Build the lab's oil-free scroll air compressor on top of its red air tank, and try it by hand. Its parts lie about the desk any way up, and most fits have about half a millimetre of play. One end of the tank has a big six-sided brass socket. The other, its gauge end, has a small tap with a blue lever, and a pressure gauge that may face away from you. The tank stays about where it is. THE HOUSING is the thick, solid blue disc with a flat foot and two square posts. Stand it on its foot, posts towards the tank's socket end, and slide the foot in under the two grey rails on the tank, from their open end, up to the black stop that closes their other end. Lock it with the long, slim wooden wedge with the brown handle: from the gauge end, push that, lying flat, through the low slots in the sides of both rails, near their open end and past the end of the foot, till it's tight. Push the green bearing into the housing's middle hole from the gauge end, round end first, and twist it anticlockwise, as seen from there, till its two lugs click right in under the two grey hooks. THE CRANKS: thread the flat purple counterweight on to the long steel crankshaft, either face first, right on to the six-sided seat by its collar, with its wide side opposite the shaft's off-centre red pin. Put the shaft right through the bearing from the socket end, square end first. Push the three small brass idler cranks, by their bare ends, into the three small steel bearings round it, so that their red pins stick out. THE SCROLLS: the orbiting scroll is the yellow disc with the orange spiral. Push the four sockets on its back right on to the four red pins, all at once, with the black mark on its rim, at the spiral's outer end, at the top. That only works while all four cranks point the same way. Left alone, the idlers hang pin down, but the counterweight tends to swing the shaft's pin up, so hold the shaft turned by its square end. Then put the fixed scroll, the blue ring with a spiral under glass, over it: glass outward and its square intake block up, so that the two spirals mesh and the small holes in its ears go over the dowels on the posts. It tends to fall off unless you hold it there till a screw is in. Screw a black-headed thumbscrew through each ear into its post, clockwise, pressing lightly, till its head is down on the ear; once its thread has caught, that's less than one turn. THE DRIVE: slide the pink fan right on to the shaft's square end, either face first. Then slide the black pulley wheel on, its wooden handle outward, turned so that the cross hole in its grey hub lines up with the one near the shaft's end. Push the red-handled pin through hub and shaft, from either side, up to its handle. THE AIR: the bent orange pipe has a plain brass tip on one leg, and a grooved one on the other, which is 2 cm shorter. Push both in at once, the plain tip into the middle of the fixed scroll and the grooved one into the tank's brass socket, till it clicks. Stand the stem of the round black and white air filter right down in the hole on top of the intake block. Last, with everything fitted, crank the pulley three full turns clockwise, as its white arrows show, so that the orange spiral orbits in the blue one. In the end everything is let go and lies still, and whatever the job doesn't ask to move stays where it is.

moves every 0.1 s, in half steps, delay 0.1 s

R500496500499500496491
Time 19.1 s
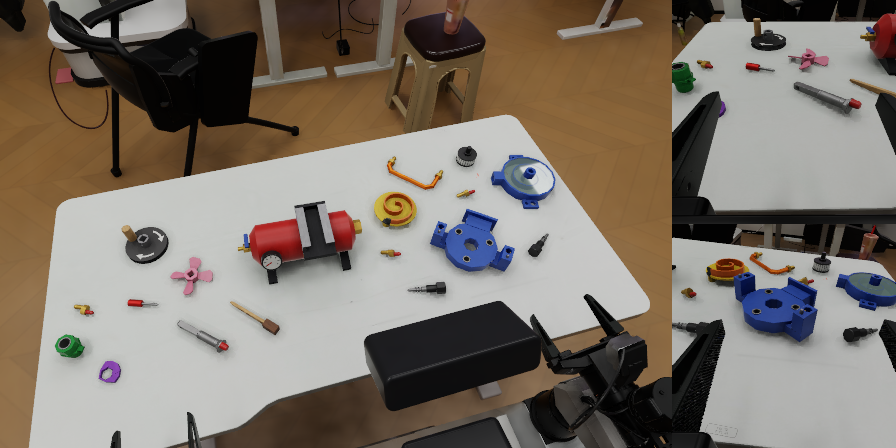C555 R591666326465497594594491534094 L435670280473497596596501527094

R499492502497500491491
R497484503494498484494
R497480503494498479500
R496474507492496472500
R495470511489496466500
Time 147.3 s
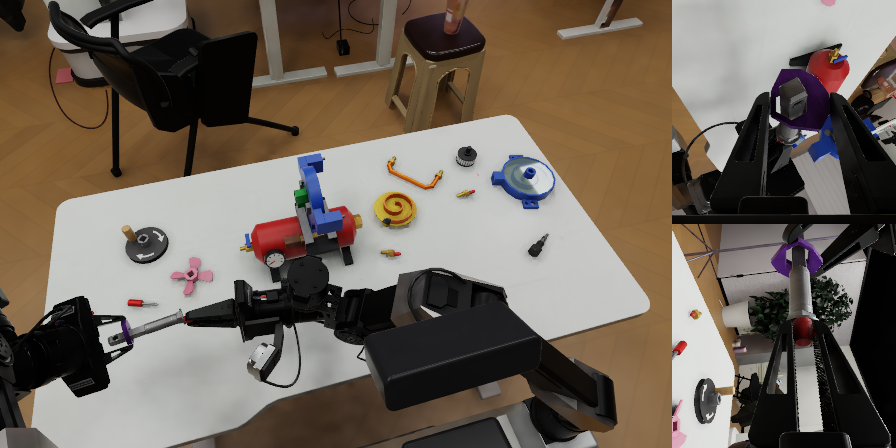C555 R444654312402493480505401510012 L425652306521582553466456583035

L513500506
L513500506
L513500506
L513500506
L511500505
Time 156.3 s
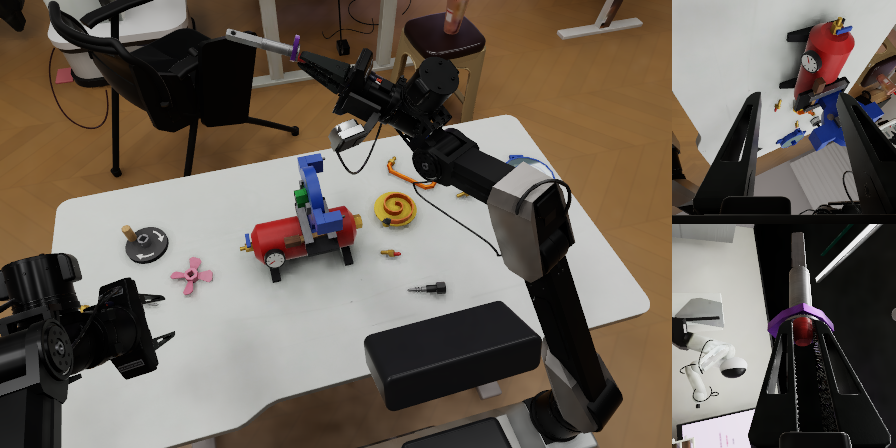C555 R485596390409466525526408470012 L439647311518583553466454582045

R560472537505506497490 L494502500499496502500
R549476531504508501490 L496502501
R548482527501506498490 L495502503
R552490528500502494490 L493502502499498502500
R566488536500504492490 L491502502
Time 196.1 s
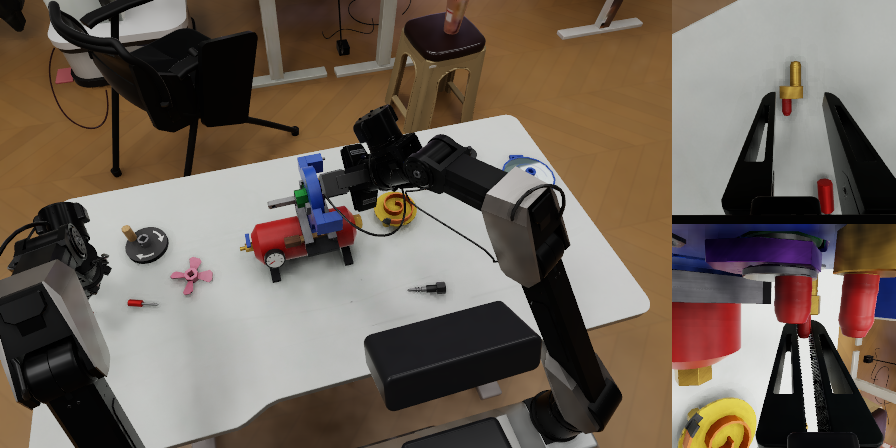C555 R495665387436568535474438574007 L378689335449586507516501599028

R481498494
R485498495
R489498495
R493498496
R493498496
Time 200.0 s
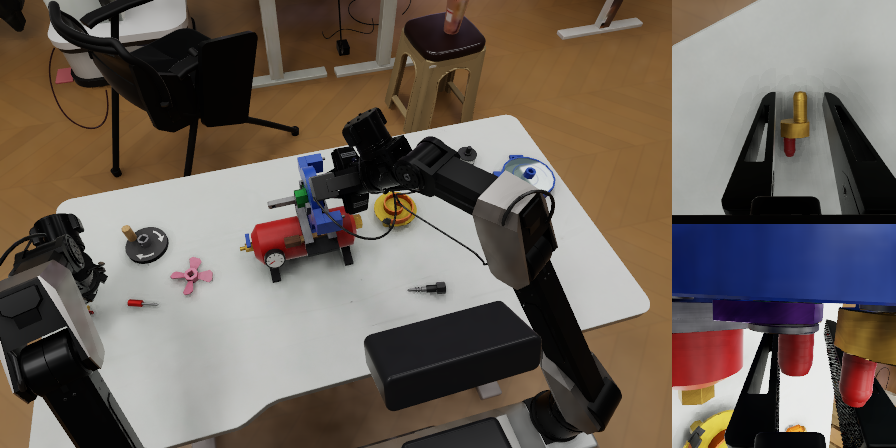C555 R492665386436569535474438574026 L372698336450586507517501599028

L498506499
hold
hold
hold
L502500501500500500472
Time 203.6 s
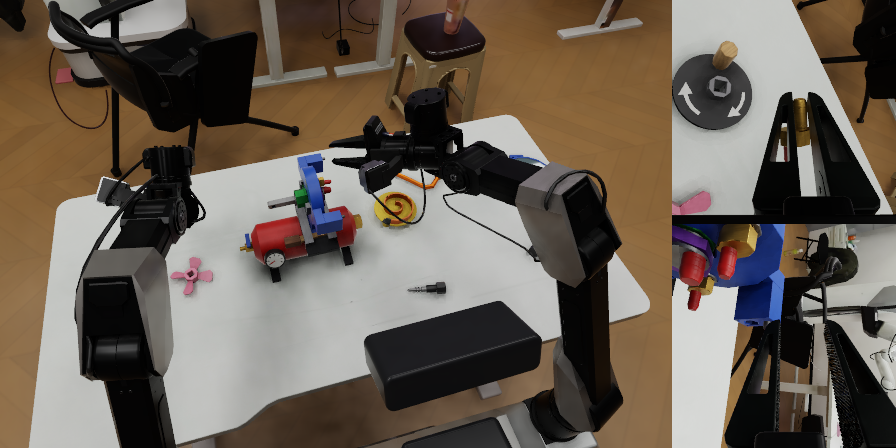C555 R496643388407527525482407533026 L410663377433552553524448582008

R504486499518490510500 L567458528525504499493
R505486497518490510500 L570456525526504497493
R505486497518490510500 L568456522526504497493
R506486495521490508500 L570458519526504497493
R506488493521490508500 L571456515526504497493
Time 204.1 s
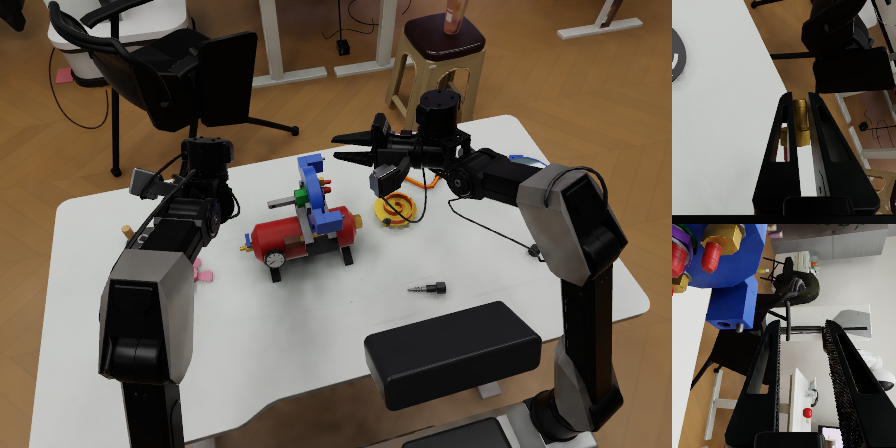C555 R497639388403515519488402515026 L426654383435541564525432569008

R507488492521492508500 L571458513525504495493
R507488492521492508500 L572458509525504493493
R507488490521492508500 L573460507523504492493
R507490490519492508500 L574456505525506493493
R508490488519492506500 L572456503525506493493
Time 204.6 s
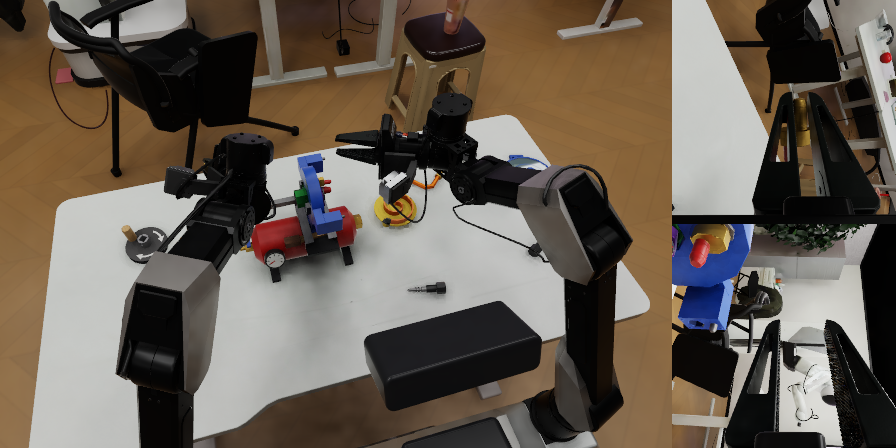C555 R498635385401506514494400499026 L441647385438532572523420556008

R508490488521492506500 L572456496526504491493
R508488486521492508500 L573460494524504490493
R505492485521492508500 L575460493522506490493
R503494484521492506500 L574460491522506488493
R502494486519494506500 L569458487522506488493
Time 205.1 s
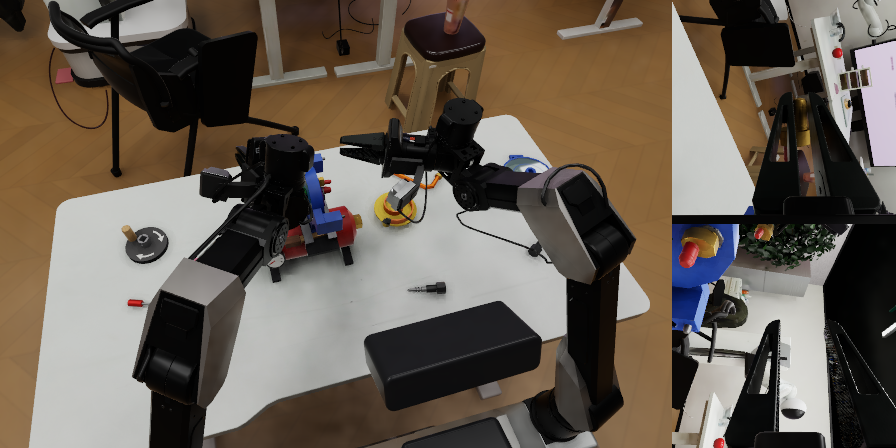C555 R500632382400497507501402481026 L457638384443522579519410539008

R500498492512496503500 L545468490517504492493
R494498492510496503500 L536474490512504493493
R490498493510496503500 L534478489513502491493
R488498492510496503500 L534478489513502491493
R486502492508496502500 L534480491511504493493
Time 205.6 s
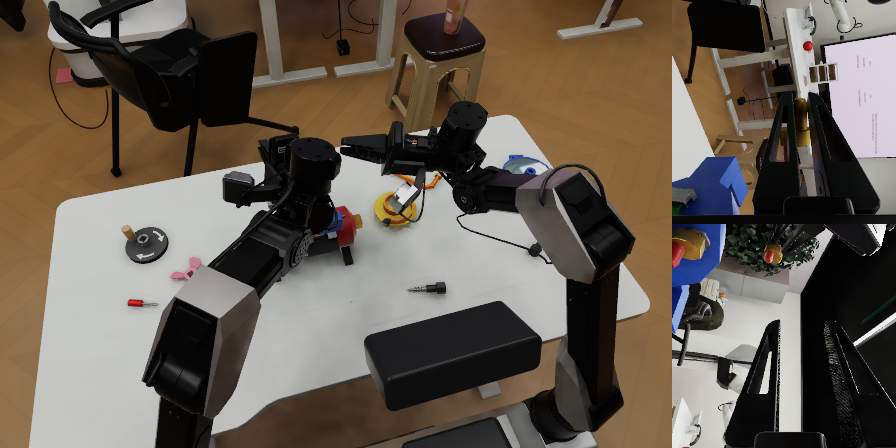C555 R500631380400493503506405470026 L469632382447515583513404526008

R488502492506498502500 L521484494507502496493
R485500495 L517486492507500496493
R482500497 L515486492506500495493
R480500498 L517486492506502495493
R480504498 L514486494506502495493
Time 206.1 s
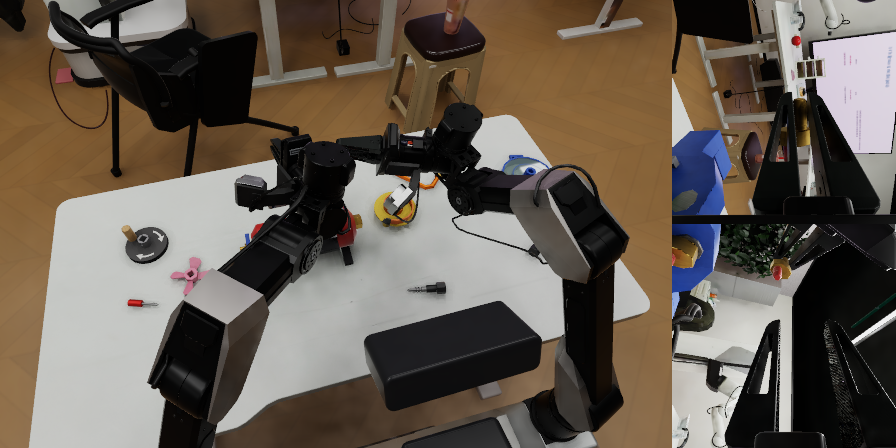C555 R498630379400492502507406467026 L473630381448513584510403522008

R479504500 L514486494506502495493
R482504499 L514488494506500495493
R485504500 L510488495
R492504500 L505490497
R494504500 L500494500
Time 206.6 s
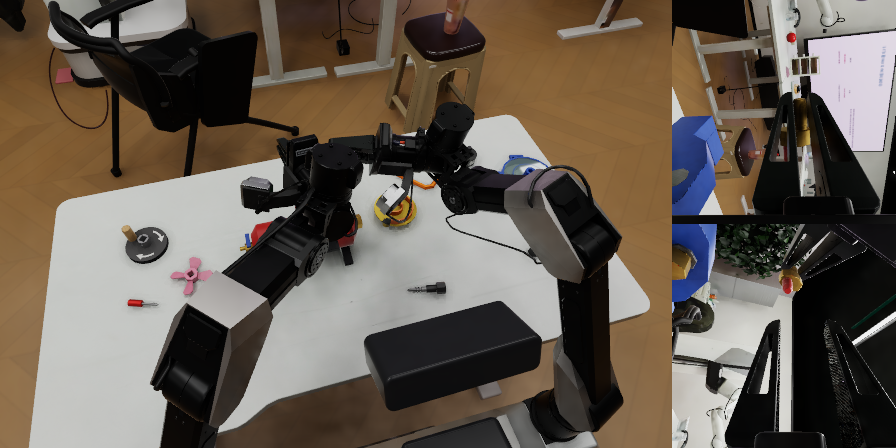C555 R495630379400492502507406467026 L475629380448512585509402520008

R494504498 L500496500
R494504498 L501496498
R494504498
R496504499
hold
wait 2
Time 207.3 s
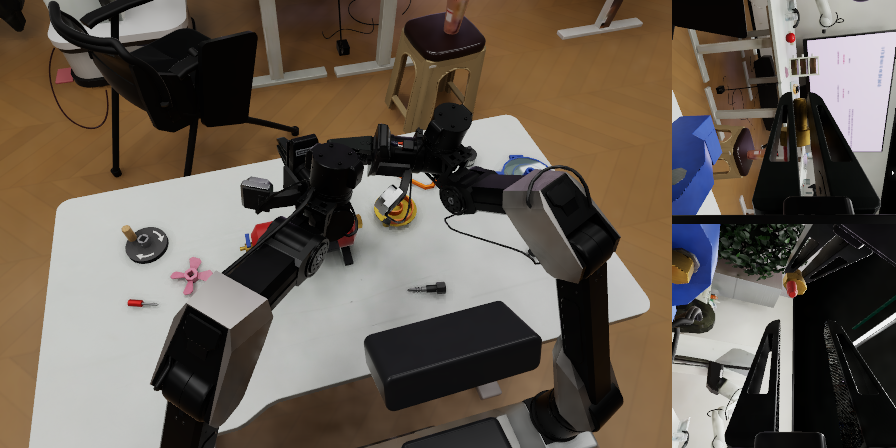C555 R494630379400492502507406467026 L475628380448512585508402519008

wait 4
R481498501501498498500
R466498500
R463498499501496498500
R469500499
R479500502
R483498501
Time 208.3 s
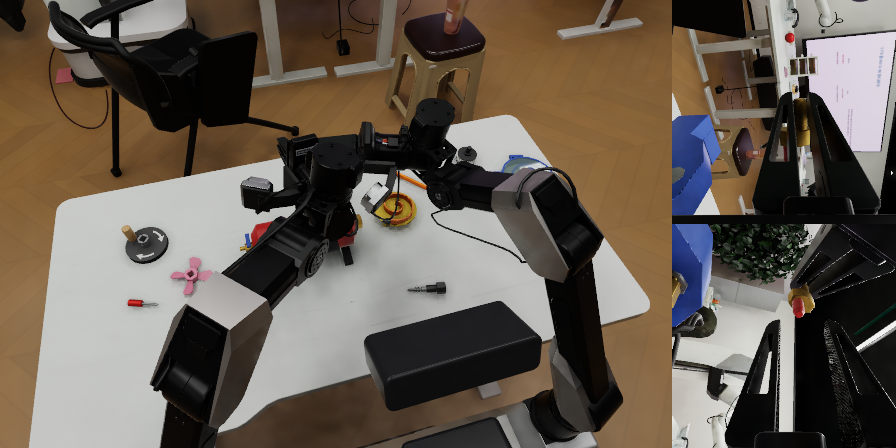C555 R487630379400494500506406467026 L475628380448512585508402519008

R484498499499498498500
R484500499
R484498499
R485500500
R487500500
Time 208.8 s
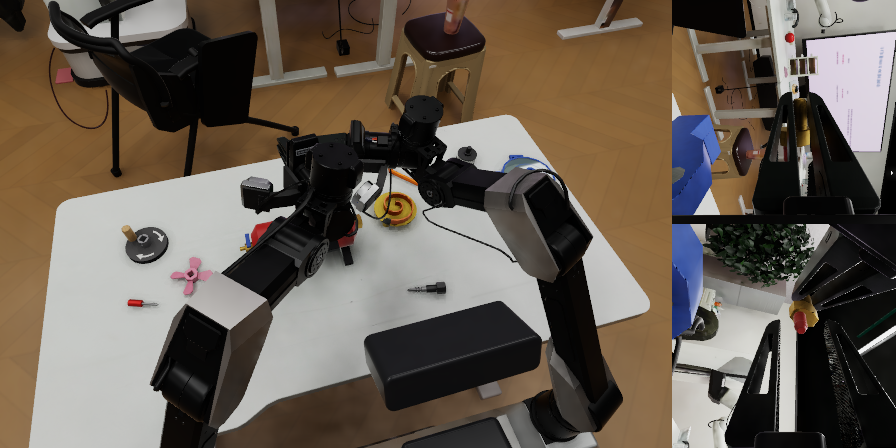C555 R484630379400495499505405468026 L475628380448512585508402519008

R494500500
hold
hold
hold
R500500500500500500474
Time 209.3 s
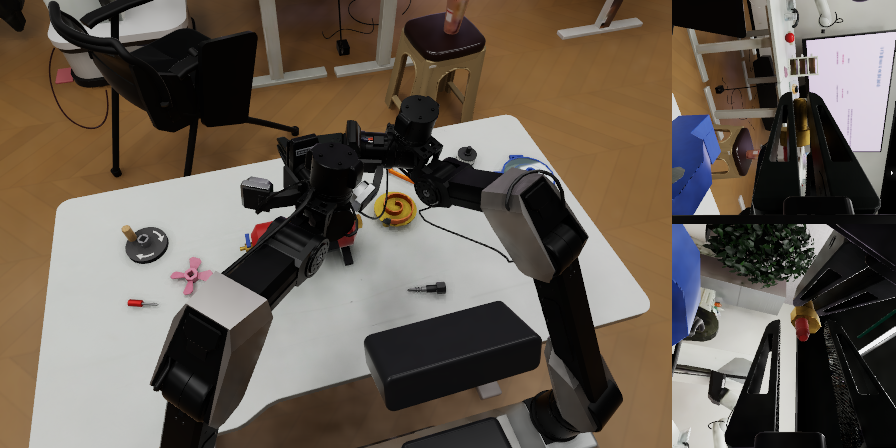C555 R483630379400495499505405468026 L476628380448512585508402519008

R500498500500500500474
R500500500500500500486
R500500500500500500494
R500498500500500500494
R500500500500500500494
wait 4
L500500500500500500520
L500500500500500500520
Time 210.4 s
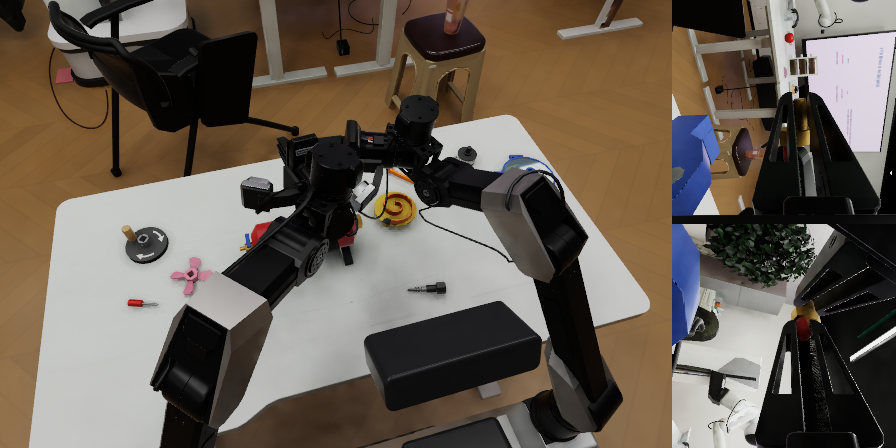C555 R483630379400495499505405468008 L475628380448512585508402519011

L500500500500500500515
hold
hold
hold
R510502501498498499494 L507498490
R519506499496496499494 L513496477
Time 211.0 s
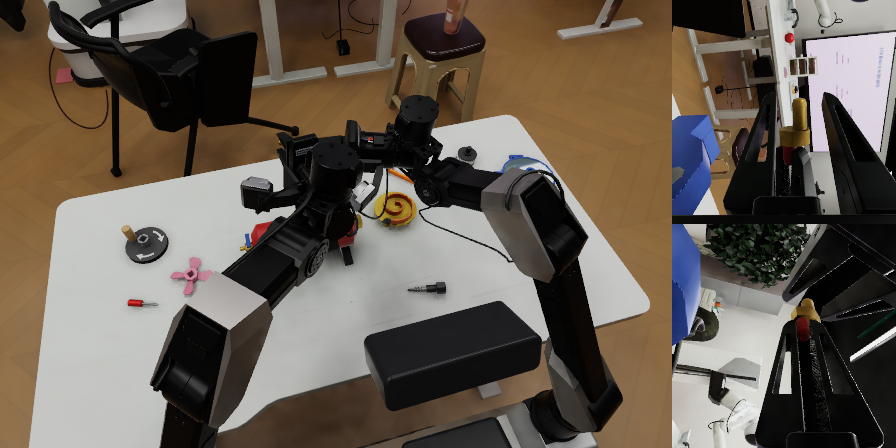C555 R483630379400495499505405468008 L476628380448512585508402519026

R530512498495494496494 L528494456
R541512502497494497494 L536492442
R544512499496494499494 L500496450498502501500
R545518497496492499494 L454498465494502500500
R539518495499492498494 L428500476494498498500
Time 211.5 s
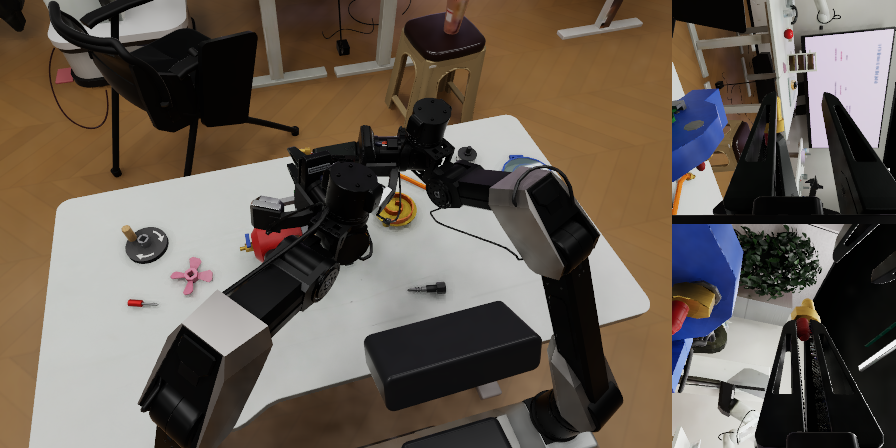C555 R490635377400498492505404473008 L478627369450513585508402520026

R539522495499494498494 L423500479494496498500
R541524489500492500494 L424508482492496500500
R543528488502490499494 L420510482492496500500
R528518496 L445506488494496498500
R525520495504496499494 L447510482494496498500
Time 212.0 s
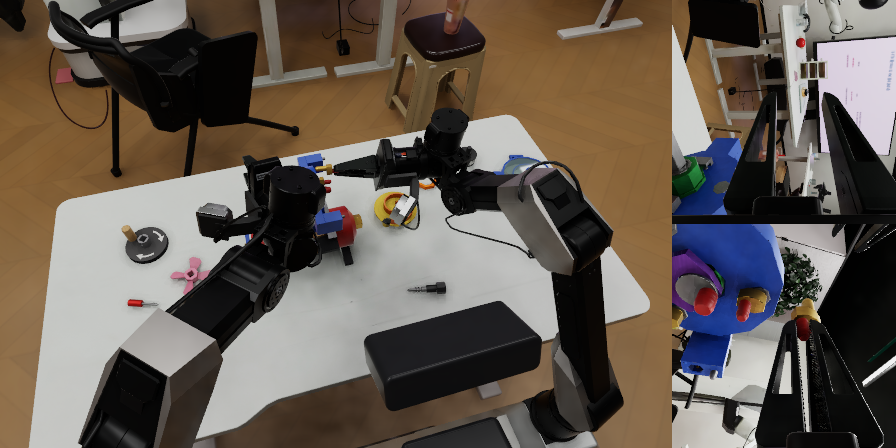C555 R498641376401499485504404474008 L462627365448518584506403524026

R527526487508492502494 L442516479492498500500
R534540485508492500494 L423518471490496499500
R528546492510492501494 L422516466492496498500
R521548492512492502494 L426518461492496498500
R517550492514492502494 L428524460490496499500
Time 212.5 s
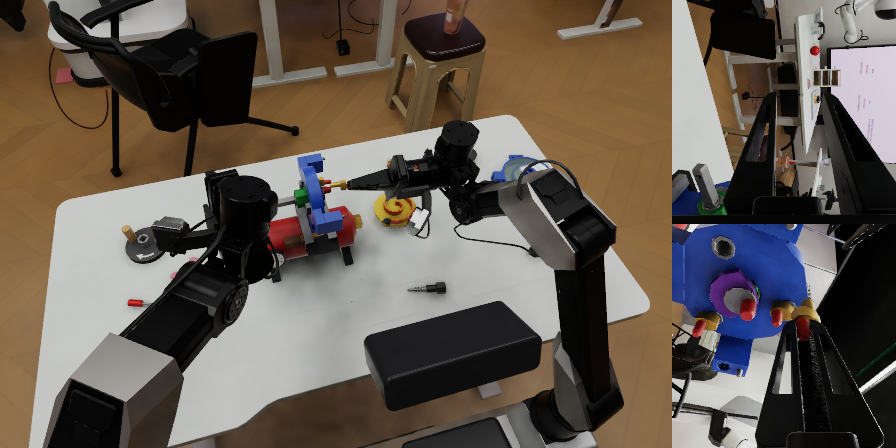C555 R504650372402500478508407465008 L447631358448525582503405531026

R511532497506496500494 L455514476494496500500
R506528500506498502494 L457516470492496500500
R505530497512496503494 L453524463490498499500
R506538495514496502494 L441528453490496499500
R504530499506498500494 L459518469494498500500
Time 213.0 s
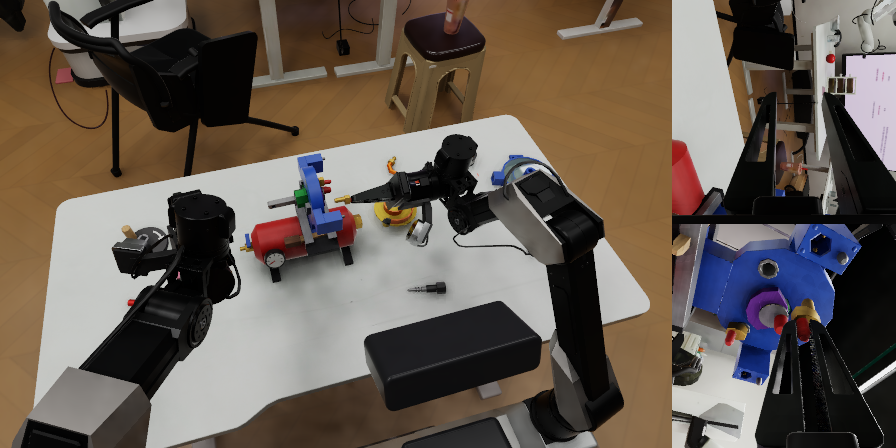C555 R505658371403500474511411457008 L435636350447531579501407537026

R500520500504498501494 L469518472494498500500
R498518499508498502494 L473518473494498498500
R496518499508498502494 L471518472494498498500
R496518499 L474514476
R498512499504498501494 L480512482496498501500
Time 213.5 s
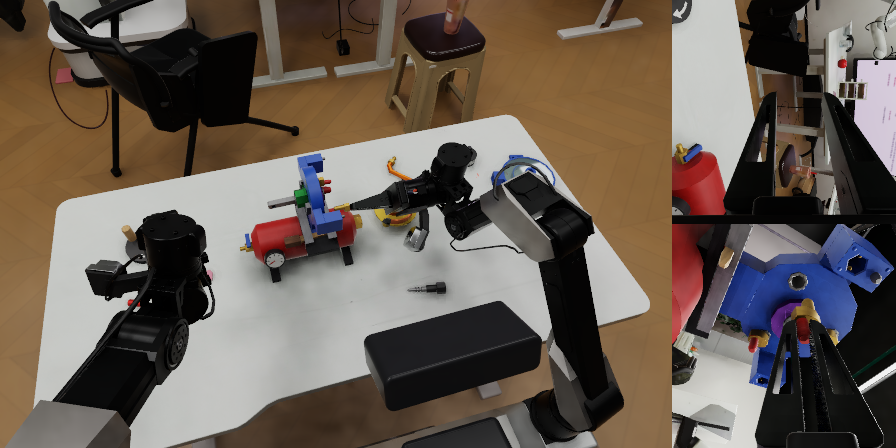C555 R505662372403500474512412453008 L430639345447534578499408540026

R495506496 L486510485
R491502495 L489508488
R489500495 L487510488496500501500
R489500495 L487508488
R488498497 L487508488
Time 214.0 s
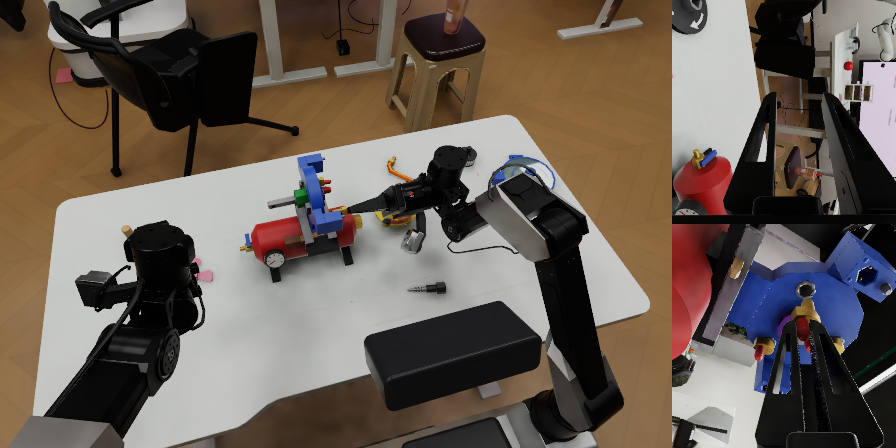C555 R504663371404501473513413453008 L427641342447536577499409542026

R488498497 L489508488496498499500
R492498498 L494506492
R496500499 L497502497
hold
hold
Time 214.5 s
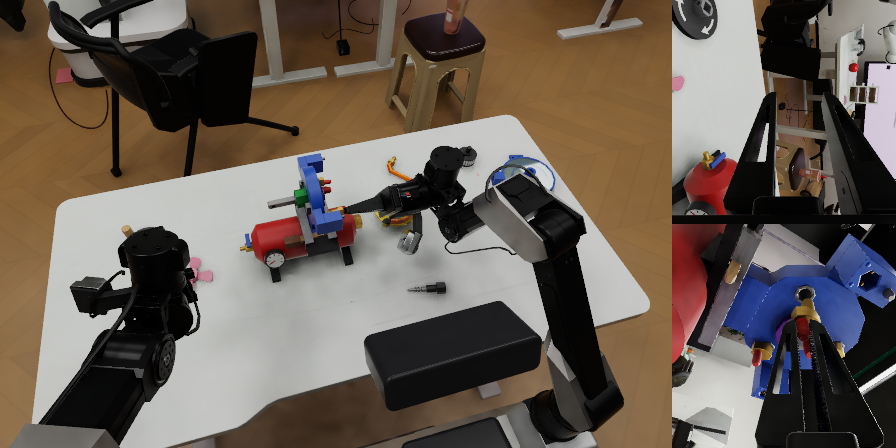C555 R502663370404500473513413452008 L426642340447538576498410544026

hold
hold
R494500498503500503494
R491500495505498504494
R493502496
R497500497
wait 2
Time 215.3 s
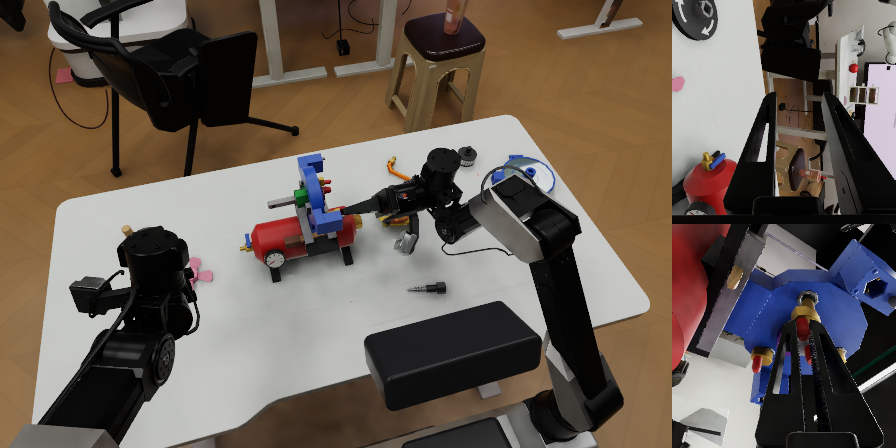C555 R501664370404500472514414451007 L425642340446538576498410544026

R498496499
R497496497
R494498498
R494498498
R490500497
R487500496
R483500493
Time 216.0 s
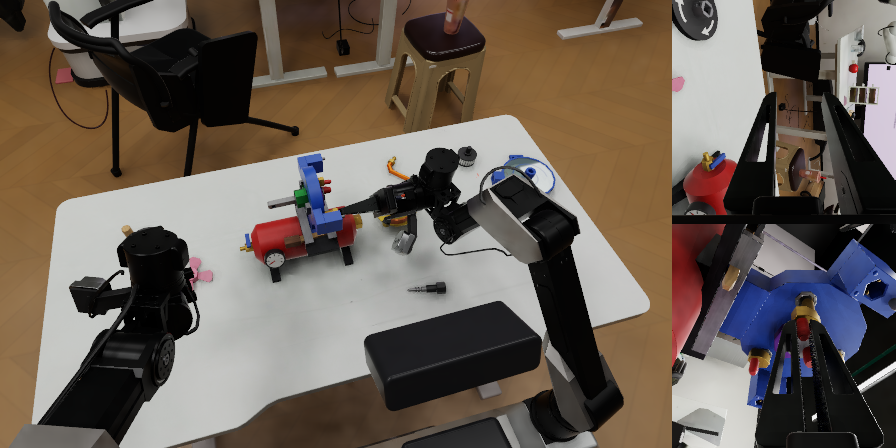C555 R499664370404500472515414451007 L425642340446538576498410544026

R485498494
R487498496
R485498495
R488498497
R492498498
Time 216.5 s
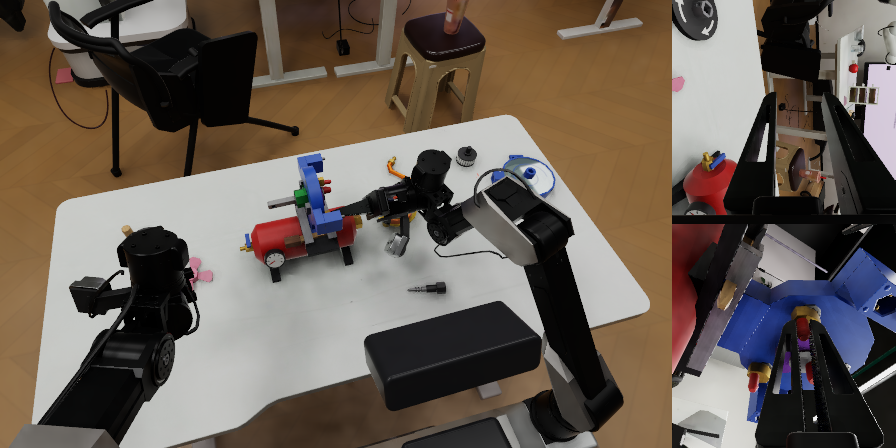C555 R496664369404500472515414451007 L425642340446538576498410544026

R494500498
R494498498
R493498496
R491498495
R491498495
R500500500
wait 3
R500500500500500500520
R500500500500500500520
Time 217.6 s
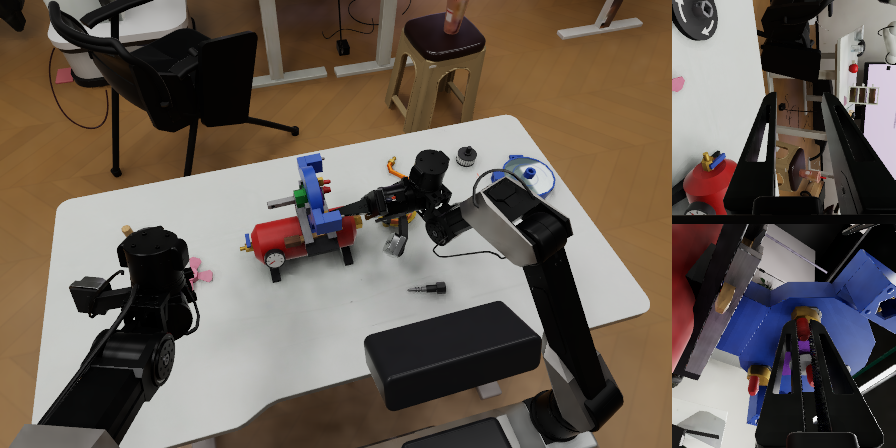C555 R496664369404500472515414451011 L425642340446538576498410544026

R500500500500500500515
hold
hold
hold
R513500504500500500521
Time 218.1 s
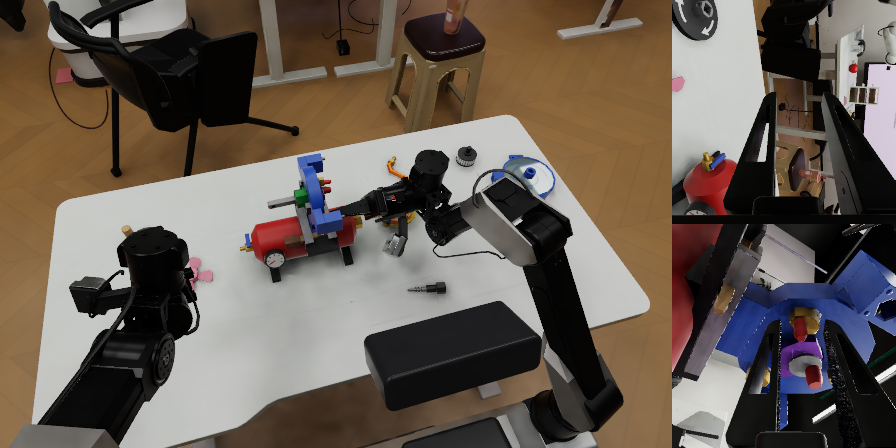C555 R496663368404500472515414451026 L425642340446538576498410544026

R525500507500500500521
R550500515498500499512
R568500524
R546492541495518496500
R512488552490532493500
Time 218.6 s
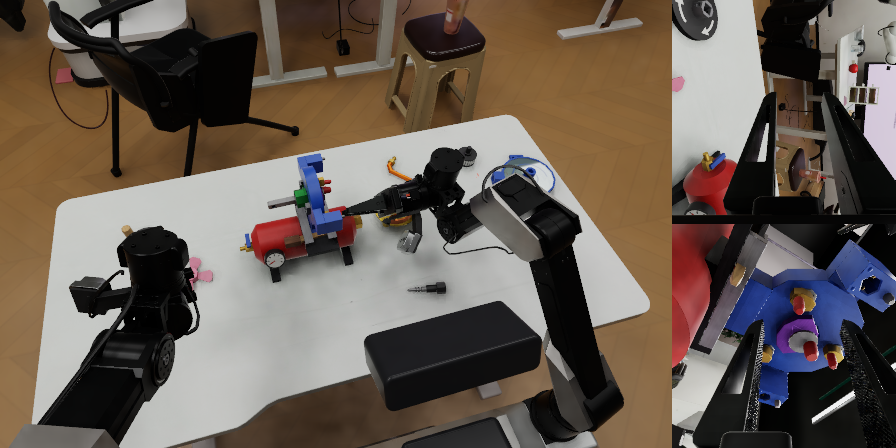C555 R504664372404500473514414451046 L425642340446538576498410544026

R489488545489534488500
R482490539489532486500
R480494534490530485500
R480498532492530485500
R485504529491530483500
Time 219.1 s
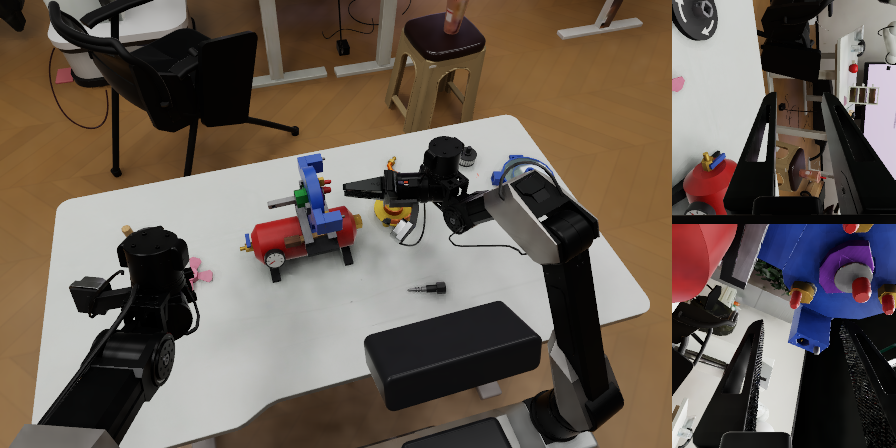C555 R501664385401511506488410459046 L425642340446538576498410544026

R488510526491528481500
R494512521494528477500
R494514519494528477500
R498516514493526475500
R503518511493524475500
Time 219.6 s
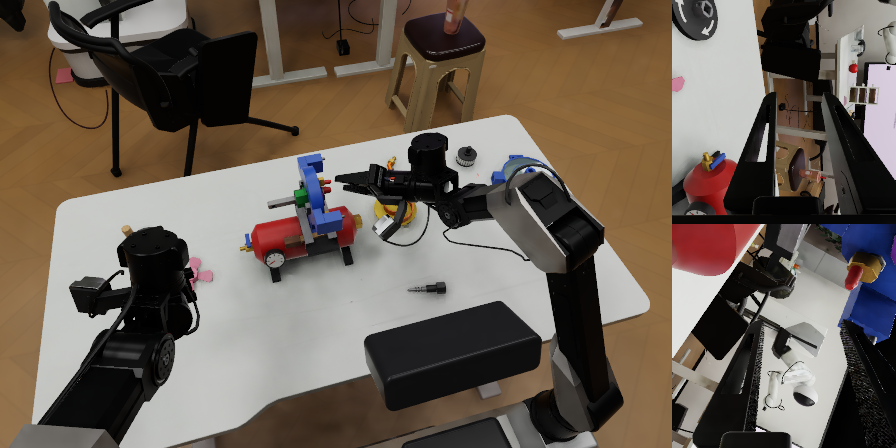C555 R500669392410531530460413472046 L425642340446538576498410544026

R508518507495522474500
R511520505498522472500
R515520500496522472500
R518520497496520470500
R523518494498520470500
